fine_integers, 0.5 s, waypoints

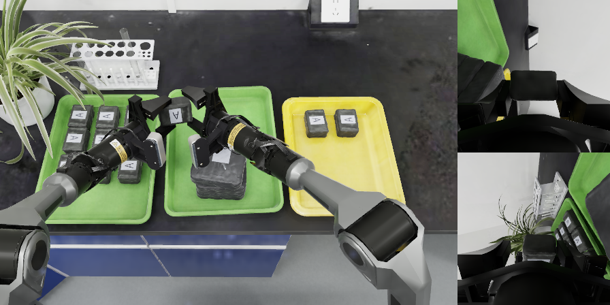R 457 100 205, 63 74 -23, -28 -6 -96, 71. L 447 154 197, 76 -61 -22, 30 3 95, 53. Camera -25 6 896, 48 1 -88, 2 -100 -1
45707,10003,20490,-16445,7833,-3769,7144,44655,15353,19718,15489,9544,4816,5279

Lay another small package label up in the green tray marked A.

46454,4734,20401,-16023,9525,-3750,7158,42602,21106,18452,14089,12377,3620,1222
